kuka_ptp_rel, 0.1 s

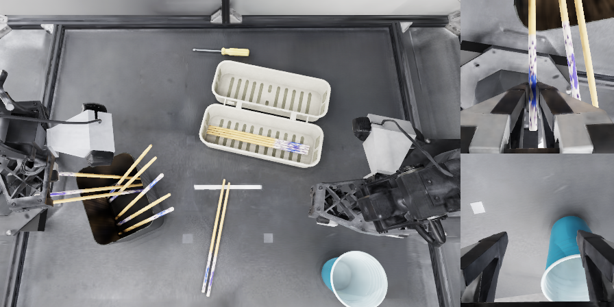R joints 15 -12 31 -1 70 116, -71 -196 163, 0 1 -100, -17 -99 -1, 55. L joints 0 -25 38 -2 90 -11, -4 293 183, -4 25 -97, -98 -20 -1, 4. Camera -123 -4 691, 28 0 -96, 0 -100 0

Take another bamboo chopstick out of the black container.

R: GRIP(56.4)
L: PTP_REL {A1 -0.82, A2 -2.74, A3 -2.95, A4 -0.24, A5 5.76, A6 -1.17}
L: GRIP(0.0)
